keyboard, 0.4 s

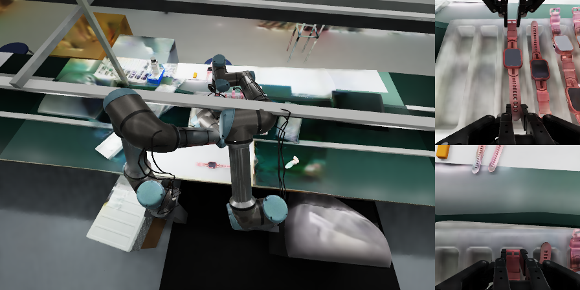R 22 971 921, 0 99 15, 100 1 -2, 24. L 18 973 717, 1 91 40, 100 0 -2, 18. Camera 1058, 2 88 47, 100 -2 0

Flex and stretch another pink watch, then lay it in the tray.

R> f1 x24 L> x17
